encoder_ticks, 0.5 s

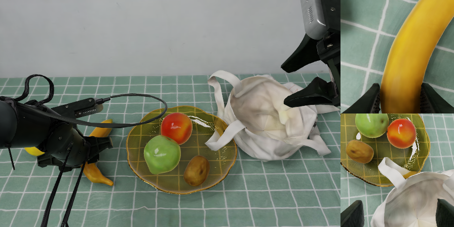R joints -2 89 -78 38 67 -98, 351 -170 251, 29 54 -79, 96 -12 26, 59. L joints -16 105 -51 18 19 -48, 368 210 32, 39 0 -92, 24 -97 10, 30. Camera 1 20 546, 70 1 -72, -1 -100 -2
2021,3058,1164,2477,2808,935,59,1863,3240,1468,2250,2259,1498,30

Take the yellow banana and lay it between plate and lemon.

2021,3058,1164,2477,2808,935,60,1871,3254,1475,2257,2243,1492,56
